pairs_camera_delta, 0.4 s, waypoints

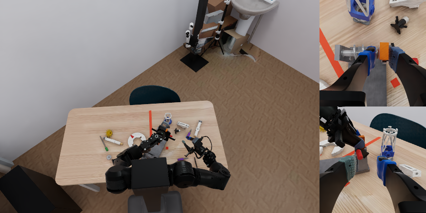R 165 213 1217, -70 -50 50, 70 -62 36, 30. L 43 172 1304, 30 -11 95, 89 39 -24, 20. Camera 1334, -1 -51 -86

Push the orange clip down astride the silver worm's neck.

R: position x=+0 y=+0 z=+0 rotation rx=+0.0 ry=+0.1 rz=+0.1 grip=+1 | L: position x=+3 y=-7 z=-4 rotation rx=+1.8 ry=+0.5 rz=-0.6 grip=+1
